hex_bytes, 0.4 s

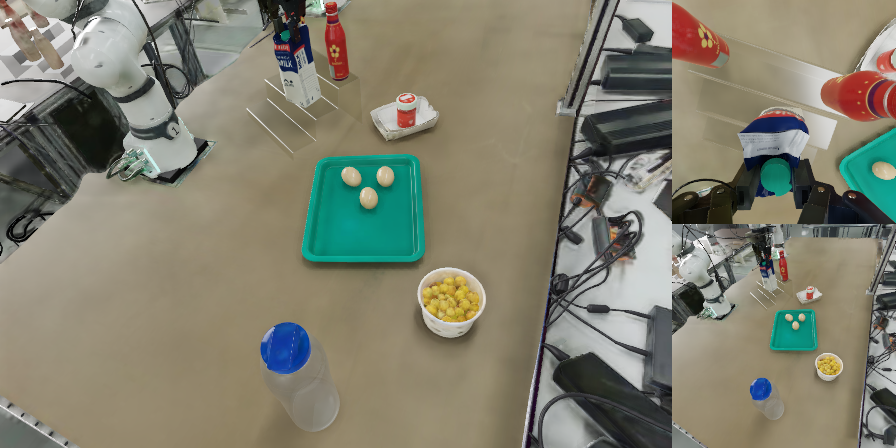R -173 450 1006, 0 100 1, 80 1 -60, 31. Camera 728, -9 76 65, 99 12 0

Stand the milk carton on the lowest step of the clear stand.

80380075D80080080084D
